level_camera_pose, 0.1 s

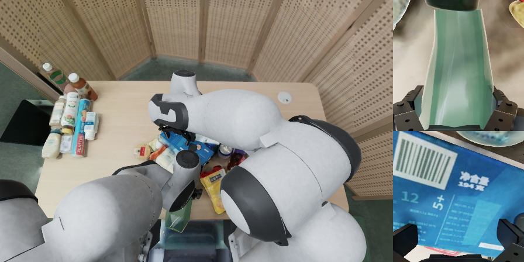R -84 816 265, -14 90 -42, 94 -1 -33, 85. L -48 871 43, -7 96 -26, 96 0 -28, 63. Camera 902, 0 93 36, 100 0 0
R479704316486590458594499467085 L488718261493596474596500472063

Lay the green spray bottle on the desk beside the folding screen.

R479704316486590458594500467085 L494718256497596473600500490024
